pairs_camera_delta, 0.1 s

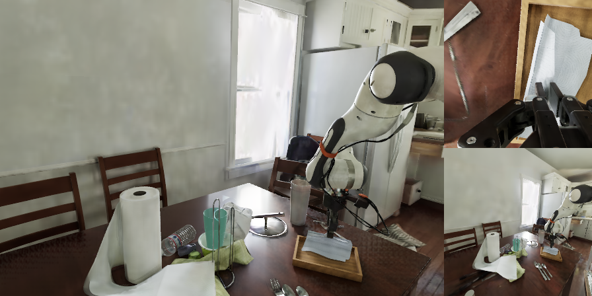R 412 327 990, -1 97 23, -29 22 -93, 9. Camera 605, 2 -98 -22

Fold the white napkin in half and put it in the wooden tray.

position x=+0 y=+3 z=+12 rotation rx=-0.8 ry=+0.5 rz=+0.5 grip=-9
